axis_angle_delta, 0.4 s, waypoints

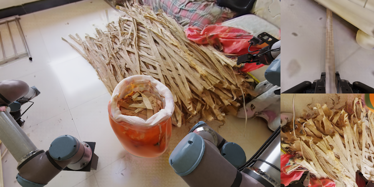R 379 -442 745, 51 1 -86, -4 100 -1, 88. L 225 1042 29, -59 7 -80, 12 99 0, 21. Camera -150 50 1265, 53 0 -85, 5 -100 2

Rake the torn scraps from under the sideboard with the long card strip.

left position: 0.0 0.1 -0.5; rotation: 0.71 0.68 -0.21 0.1; gripper: 0.0
